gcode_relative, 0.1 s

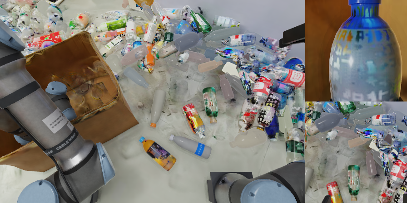R 372 -356 595, 43 0 -90, 2 -100 0, 88. L 262 573 69, -46 56 -69, 35 -60 -72, 66. Camera 74 6 937, 38 0 -92, 0 -100 0

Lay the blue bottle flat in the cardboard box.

T2 G91 G1 X0.0 Y-0.2 Z-0.9 A0.0 B0.0 C0.0 S80.6
